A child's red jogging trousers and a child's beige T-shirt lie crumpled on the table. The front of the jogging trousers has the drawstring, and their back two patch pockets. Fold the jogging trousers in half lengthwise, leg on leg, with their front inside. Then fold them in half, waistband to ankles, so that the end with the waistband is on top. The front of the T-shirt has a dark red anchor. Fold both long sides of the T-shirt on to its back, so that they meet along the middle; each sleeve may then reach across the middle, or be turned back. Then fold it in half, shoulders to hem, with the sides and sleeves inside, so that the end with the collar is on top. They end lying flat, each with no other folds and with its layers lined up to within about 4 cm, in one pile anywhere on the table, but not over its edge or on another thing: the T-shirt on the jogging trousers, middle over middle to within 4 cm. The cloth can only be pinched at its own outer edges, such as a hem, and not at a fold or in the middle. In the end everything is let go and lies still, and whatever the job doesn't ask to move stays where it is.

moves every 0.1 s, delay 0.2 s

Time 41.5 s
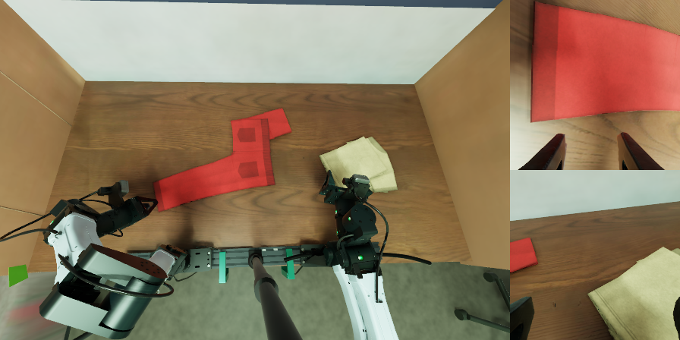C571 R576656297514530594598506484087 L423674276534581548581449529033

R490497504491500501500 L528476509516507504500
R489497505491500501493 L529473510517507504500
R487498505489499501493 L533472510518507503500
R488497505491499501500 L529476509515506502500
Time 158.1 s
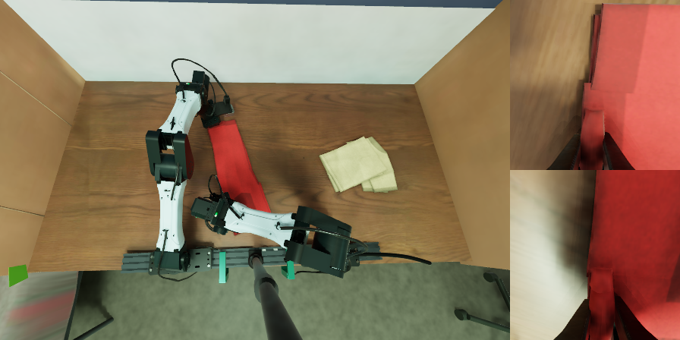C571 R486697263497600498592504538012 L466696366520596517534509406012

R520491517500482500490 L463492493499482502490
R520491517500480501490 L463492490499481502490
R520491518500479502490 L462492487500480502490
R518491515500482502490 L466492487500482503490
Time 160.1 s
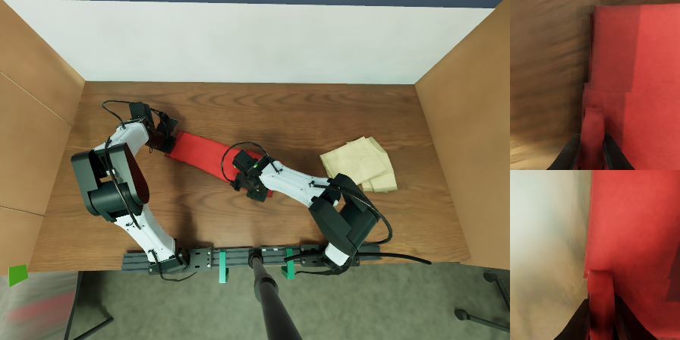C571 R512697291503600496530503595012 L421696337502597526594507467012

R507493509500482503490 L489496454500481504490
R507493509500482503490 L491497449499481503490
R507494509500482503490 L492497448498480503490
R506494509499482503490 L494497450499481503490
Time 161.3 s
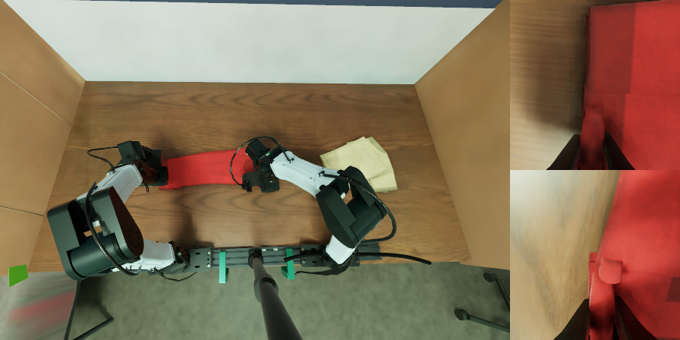C571 R520697297503600497487504599012 L417696304491597522599508508012

R500496503500496502490 L497499482500493504490
R500496503500497502490 L497499482500494504490
R500496503499497502490 L497499482499494504490
R500496503499497502490 L497499482499494503490
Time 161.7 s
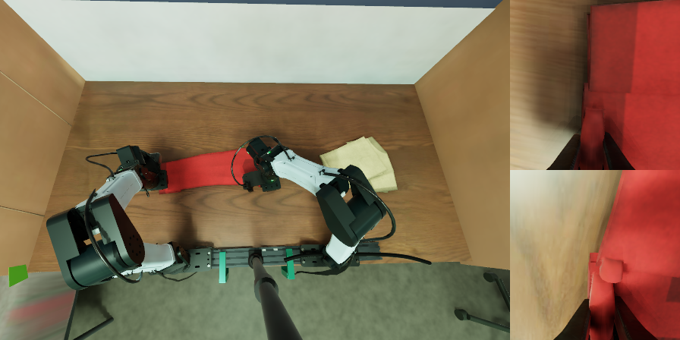C571 R520697298503600497481504598012 L417696300489597522599508513012

R500496503 L497499485499495503490
R499496502 L497499487499496503490
R499496502 L498499489499497503490
R499496502 L498499489499497503490
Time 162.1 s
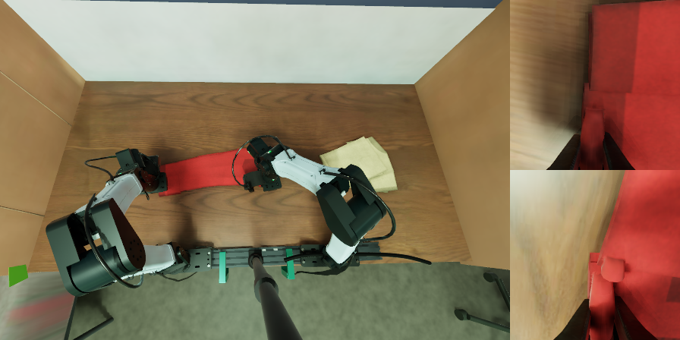C571 R520697299503600496478504597012 L417696298489597522598508516012

R499496502 L498499490499497503490
R499496502 L498498490499497503490
R499496502 L498499492499497503490
R499497502 L498499495500498502490
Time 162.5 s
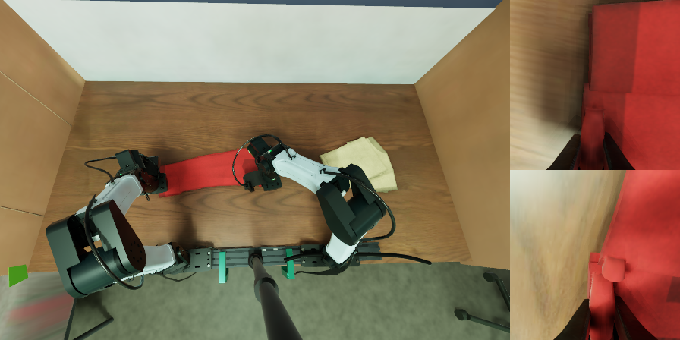C571 R520697299502600495478505597012 L417696297488597521598509517012

R498497502 L499499498
R498497502
R498497502
R498497502
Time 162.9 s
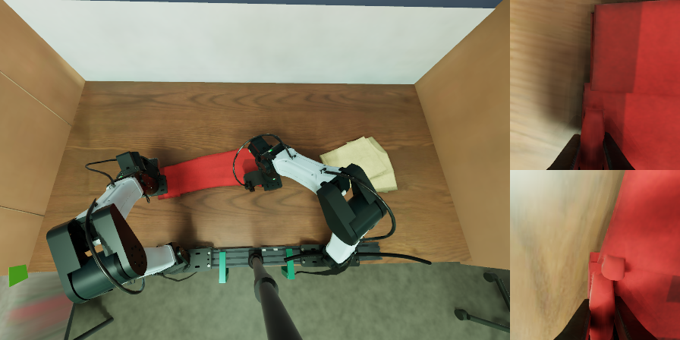C571 R521697299502600495478505597012 L416696295486597520598511519012

R498497502
R499498501
R499498501
R499498501
R499498501
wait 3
R499499500501500500521 L500500500500500500522
R499499500501500500521 L500500500500500500522
R500499500501500500516 L500500500500500500517
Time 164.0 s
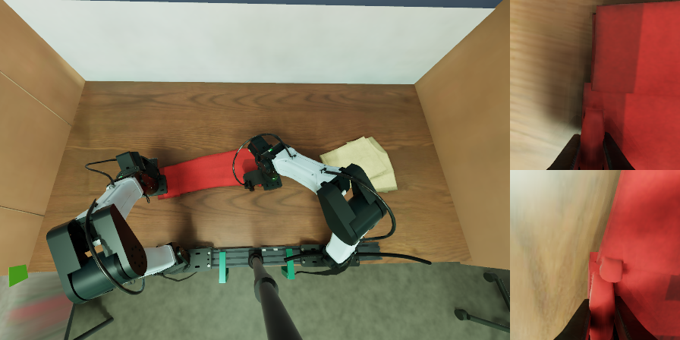C571 R520696299502600495478505597014 L416696295485597520598511519014

hold
hold
hold
hold
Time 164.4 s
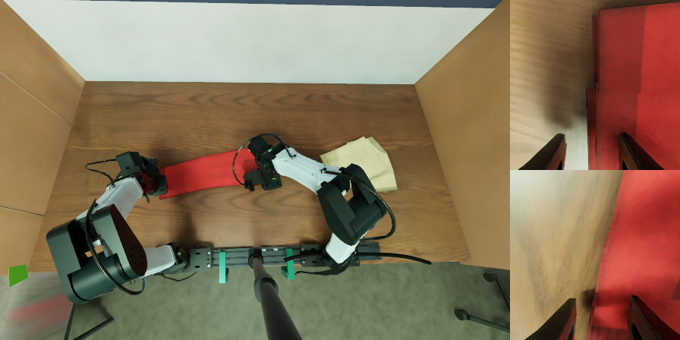C571 R520696299502600495478505597031 L416696295485597521598511519033

hold
hold
hold
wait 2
R502501499
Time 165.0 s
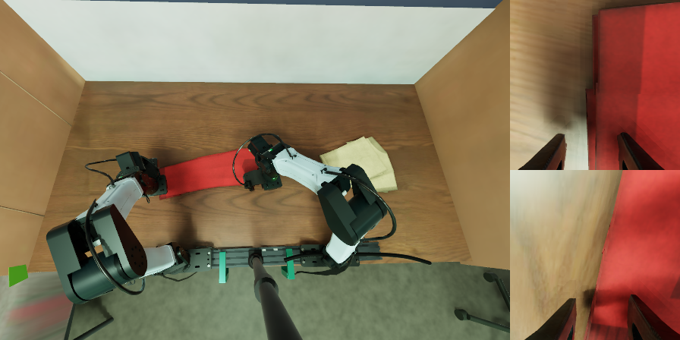C571 R520696299501600496478505597031 L416696295485597521598511519033

R501501499
R501501499
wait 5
R502479500500506501500 L505479497
R504458501500512501500 L511458493501501499500
R510456510503516503500 L521456503504501500500
R514464524506518505500 L527463520509500501500
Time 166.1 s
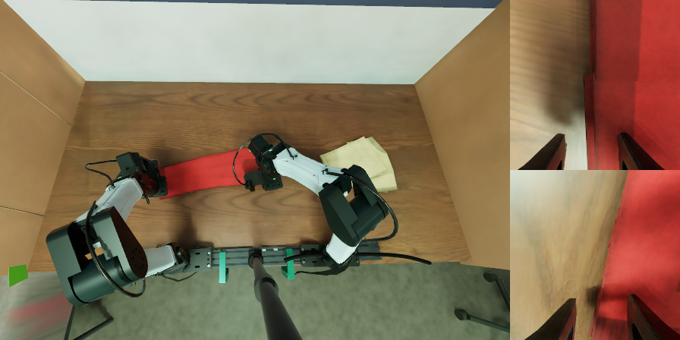C571 R522694297504600493480507598031 L418694291487598516598510519033

R524477525504518504500 L537477520506500500500
R529484522502517503500 L539484514503498499500
R529484521503516503500 L538483515504496499500
R529483519503516503500 L538482517505495500500
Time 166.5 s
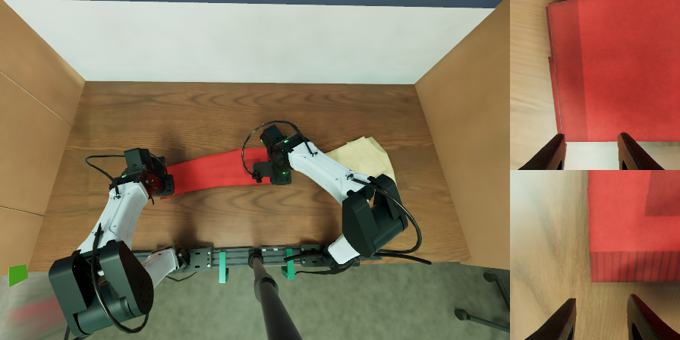C571 R529684302501600496499504600031 L428685293489597520599508515033

R518488513502510503500 L524484515505495500500
R519489513501510502500 L524484514505495500500
R522489514501511503500 L529483514504496500500
R529486519502514503500 L539482516505497500500
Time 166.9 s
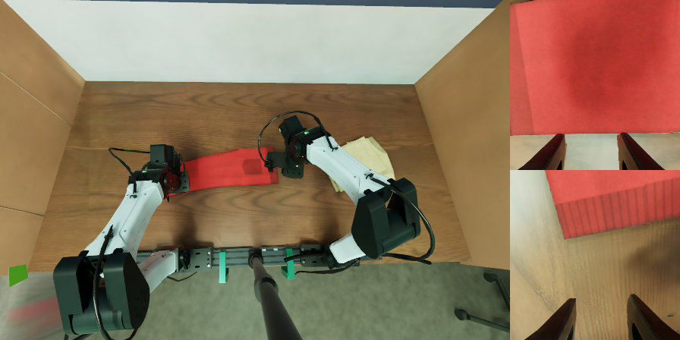C571 R539681306499600498514502599031 L440683295490597521599507515033

R518486516503510503500 L526484515505496500500
R517484517504510504500 L526487513504495500500
R520483519504512504500 L530488512502496500500
R528482522504514504500 L540487514502497499500
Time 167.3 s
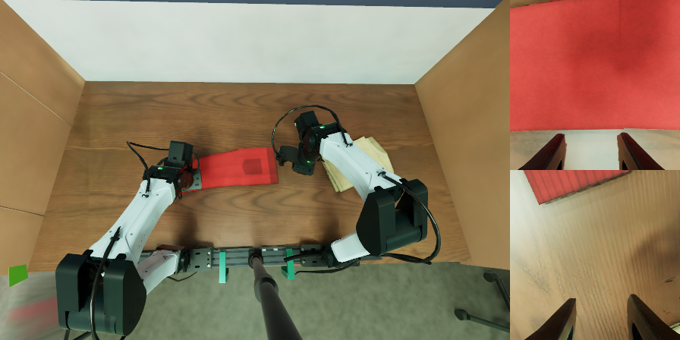C571 R548679309499600498527502596031 L451680297491597523599506515033

R518484519504510503500 L527490512502497500500
R517486518503510504500 L527492512503496500500
R521487519503512504500 L532493512502496500500
R529487522503514504500 L541492514502497500500
